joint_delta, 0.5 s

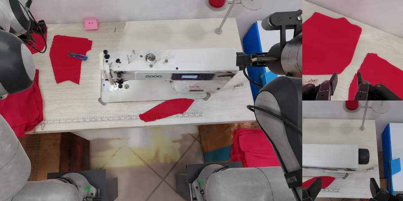R joints -1 -65 -9 -164 -7 127 -6, 344 -332 376, 46 0 -89, 1 -100 1, 89. L joints -3 34 18 -107 -21 147 7, 655 445 76, 16 1 -99, 35 -93 4, 41. Camera 65 -8 908, 31 -4 -95, -6 -100 2

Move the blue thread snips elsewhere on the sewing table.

L369467568445511450173500
